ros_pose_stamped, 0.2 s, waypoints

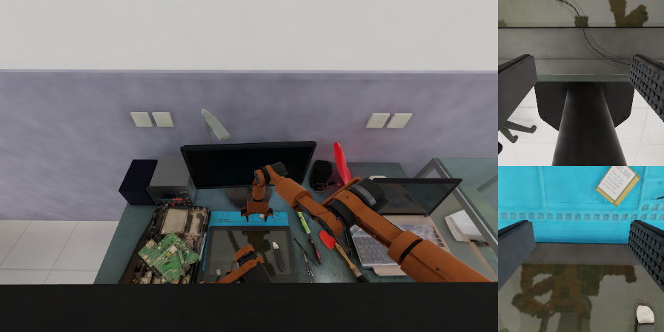R 491 -32 38, 1 1 -100, 1 -100 -1, 71. L 241 13 56, 2 0 -100, -1 -100 0, 70. Base. Camera 58 2 940, 64 0 -77, 0 -100 0
right_pose: {position: {x: 0.4905, y: -0.0317, z: 0.0382}, orientation: {x: -1.000, y: -0.004, z: -0.005, w: 0.003}}
right_gripper: {position: 0.0707}
left_pose: {position: {x: 0.2405, y: 0.0133, z: 0.0562}, orientation: {x: 1.000, y: -0.004, z: 0.010, w: 0.001}}
left_gripper: {position: 0.0700}
base: {forward: 0.0000, left: 0.0000, turn_left: 0.000}

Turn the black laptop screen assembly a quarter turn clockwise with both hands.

right_pose: {position: {x: 0.4886, y: -0.0287, z: 0.0363}, orientation: {x: -1.000, y: -0.003, z: -0.004, w: 0.003}}
right_gripper: {position: 0.0726}
left_pose: {position: {x: 0.2355, y: 0.0104, z: 0.0543}, orientation: {x: 1.000, y: -0.003, z: 0.008, w: 0.003}}
left_gripper: {position: 0.0720}
